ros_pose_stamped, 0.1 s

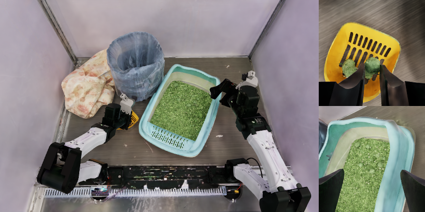R 320 -250 249, 93 9 -36, -9 -89 -44, 87. L 283 192 44, 65 -34 -68, -47 -88 0, 20. Camera -154 28 978, 49 0 -87, -1 -100 0
right_pose: {position: {x: 0.3198, y: -0.2501, z: 0.2494}, orientation: {x: -0.809, y: 0.163, z: -0.540, w: 0.165}}
right_gripper: {position: 0.0870}
left_pose: {position: {x: 0.2828, y: 0.1915, z: 0.0444}, orientation: {x: 0.888, y: -0.221, z: 0.391, w: 0.095}}
left_gripper: {position: 0.0200}

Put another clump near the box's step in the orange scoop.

right_pose: {position: {x: 0.3198, y: -0.2502, z: 0.2495}, orientation: {x: -0.809, y: 0.164, z: -0.541, w: 0.165}}
left_pose: {position: {x: 0.2866, y: 0.1885, z: 0.0441}, orientation: {x: 0.890, y: -0.212, z: 0.392, w: 0.093}}
left_gripper: {position: 0.0134}
